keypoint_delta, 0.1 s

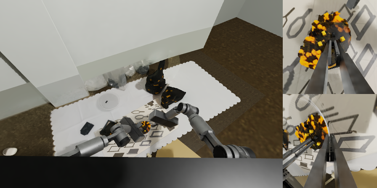R 90 867 369, -39 92 7, 91 39 -16, 1. L 11 887 352, 42 85 32, 62 0 -79, 6. Base. Camera 927, 1 80 59, 100 -1 0

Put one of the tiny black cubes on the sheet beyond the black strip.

R503502500506502499498498501 L500500500496500505504500495 B500500500
